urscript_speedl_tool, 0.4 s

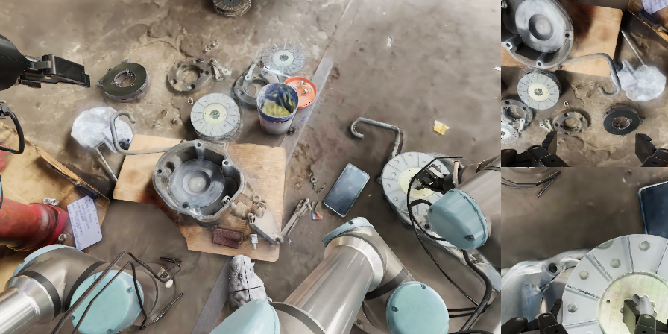R 441 613 160, 13 99 11, -61 -1 79, 67. L -349 347 311, 1 88 48, -100 1 1, 88. Camera 744, -3 93 37, 100 3 0

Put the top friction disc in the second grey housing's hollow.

speedl(in_tool([-0.054, -0.055, 0.050, 0.01, -0.02, 0.00]), a=5) # right
rq_move(177) # right
speedl(in_tool([0.000, 0.000, 0.000, 0.00, 0.00, 0.00]), a=5) # left
rq_move(0) # left
